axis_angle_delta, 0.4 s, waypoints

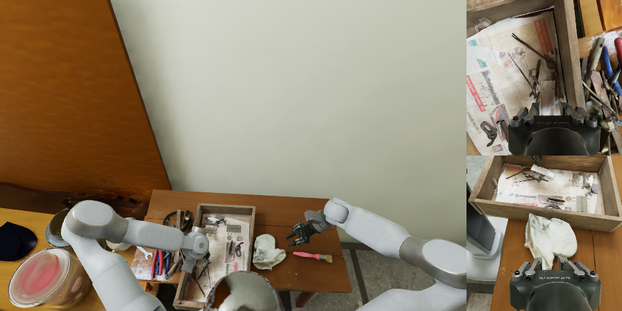R 403 -209 154, -4 48 -87, 100 8 0, 30. L 339 185 77, 19 4 -98, 26 96 9, 36. Camera -49 13 1200, 68 4 -74, 6 -100 0

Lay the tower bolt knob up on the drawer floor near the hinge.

right position: 0.0 0.0 0.0; rotation: -0.34 -0.58 -0.74 0.1; gripper: 3.0
left position: -0.4 0.1 -3.7; rotation: -0.24 0.01 -0.97 1.7; gripper: 4.4
